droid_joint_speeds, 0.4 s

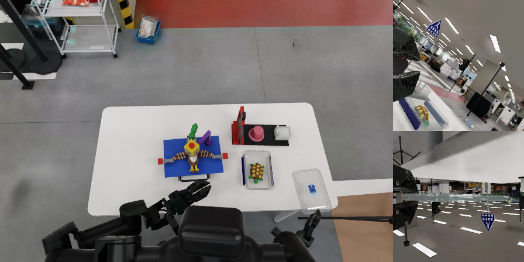R joints 47 -14 -5 -101 46 24 -50, 198 -521 52, 78 -63 4, -5 0 100, 11. L joints -15 63 -66 -124 -25 -12 24, 295 -21 210, 47 -88 8, -48 -33 -81, 18. Camera 1 41 1280, 45 -2 -89, -3 -100 1

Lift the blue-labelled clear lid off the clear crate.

[-0.07, 0.00, 0.07, 0.07, -0.11, 0.13, -0.08, 1.00, 0.00, 0.00, 0.00, 0.00, 0.00, 0.00, 0.00, 0.81]
